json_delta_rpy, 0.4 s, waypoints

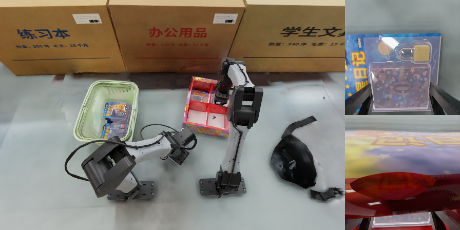R 436 -243 51, -3 11 -99, -97 24 6, 69. L 157 -2 21, 18 -12 -98, -64 -77 -2, 70. Camera -108 34 867, 49 -3 -87, -4 -100 1

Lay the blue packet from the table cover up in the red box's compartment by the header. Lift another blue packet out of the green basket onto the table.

{"right": {"position": {"x": -3.7, "y": -0.5, "z": -3.5}, "rotation": {"roll": -0.1, "pitch": 1.4, "yaw": 0.3}, "grip": 0.65}, "left": {"grip": 0.65}}
